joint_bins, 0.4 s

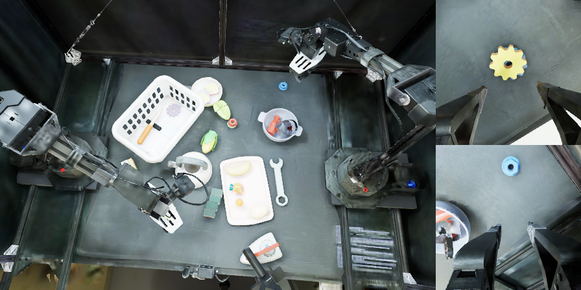R joints -60 6 14 1 69 -16, 316 -278 130, 1 0 -100, 73 -68 1, 31. L joints -25 11 21 1 59 -73, -161 145 64, 1 0 -100, -69 -72 -1, 60. Camera -249 -24 942, 34 2 -94, 6 -100 0

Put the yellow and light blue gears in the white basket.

128 128 128 128 128 128 135 129 131 131 128 122 129 253
